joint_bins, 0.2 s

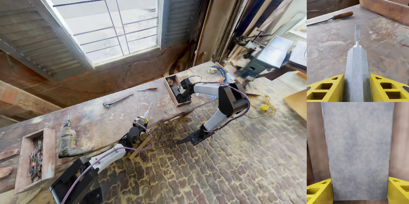R joints -6 100 56 -34 0 2, 333 -467 28, 21 -3 -98, -14 -99 0, 58. L joints -64 130 69 42 -17 -5, 293 -73 71, 65 -70 -30, -73 -68 0, 29. Camera 62 -41 724, 45 -22 -87, -44 -90 0

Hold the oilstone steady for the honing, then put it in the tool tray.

128 127 126 131 128 128 194 128 128 128 128 128 128 0
